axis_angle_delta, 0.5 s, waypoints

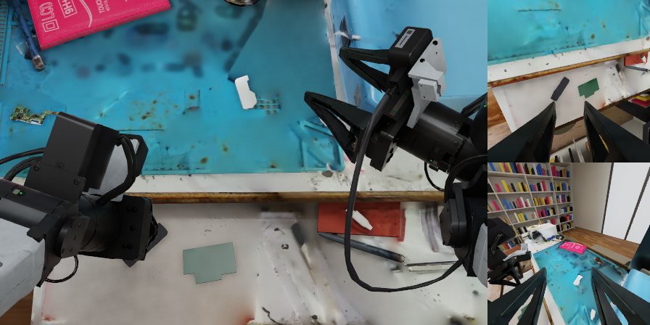R 329 -108 206, 58 81 -11, 81 -59 -10, 64. L 220 109 47, 21 -31 -93, -19 -94 28, 42. Camera -3 13 858, 35 -4 -94, -2 -100 3

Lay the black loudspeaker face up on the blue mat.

right position: 0.0 0.0 0.1; rotation: -0.02 -0.07 1.00 0.3; gripper: 6.3
left position: -0.2 0.4 -3.6; rotation: 0.44 0.00 -0.90 42.4; gripper: 4.2
